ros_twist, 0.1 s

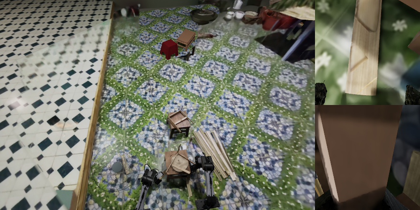R 328 -232 102, -11 76 -64, -9 -64 -76, 35. L 320 85 75, 26 -50 -83, -87 -49 3, 79. Camera -8 147 1897, 59 -9 -81, -14 -99 0

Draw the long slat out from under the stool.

right_twist: {linear: {x: 0.000, y: 0.000, z: 0.000}, angular: {x: 0.00, y: 0.02, z: -0.02}}
right_gripper: {position: 0.000}
left_twist: {linear: {x: -0.002, y: -0.001, z: -0.025}, angular: {x: 0.01, y: 0.02, z: -0.01}}
left_gripper: {position: 0.080}
